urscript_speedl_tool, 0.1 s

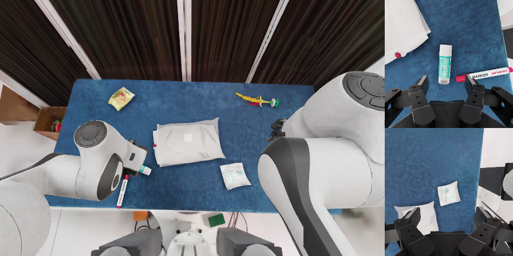R 228 547 133, 1 100 -2, 2 -2 -100, 85. L -215 756 155, 1 100 0, -32 0 -95, 56. Camera 860, 1 93 36, 100 -1 0

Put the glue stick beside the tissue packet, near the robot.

speedl(in_tool([0.000, 0.000, 0.000, 0.00, 0.00, 0.00]), a=5) # right
rq_move(0) # right
speedl(in_tool([0.005, 0.004, 0.025, -0.02, 0.00, 0.03]), a=5) # left
rq_move(87) # left
